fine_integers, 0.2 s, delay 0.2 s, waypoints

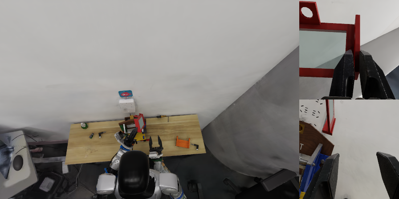R 234 -90 230, 93 15 34, 2 -93 36, 44. L 255 14 359, 66 -50 55, -55 17 82, 6. Camera 30 -40 1205, 43 -2 -90, -1 -100 2
23392,-9027,23013,16460,4576,24079,4373,25535,1413,35886,9663,3686,10201,598

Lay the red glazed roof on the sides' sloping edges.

23373,-9023,22974,16457,4582,24087,4466,25824,-3664,32381,9898,4454,7541,0
